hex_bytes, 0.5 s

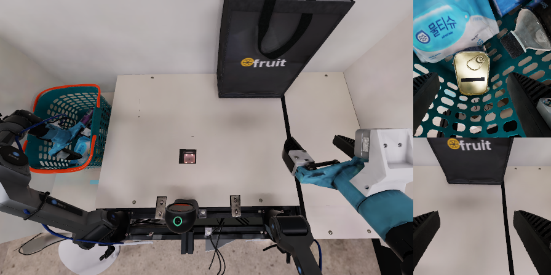R 237 347 97, -3 65 76, 100 0 5, 93. L -538 713 178, 22 97 -9, 63 -7 77, 85. Camera 812, 0 95 30, 100 0 0

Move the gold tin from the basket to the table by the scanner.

8008008008008008000007857C49BA8147EF75B338
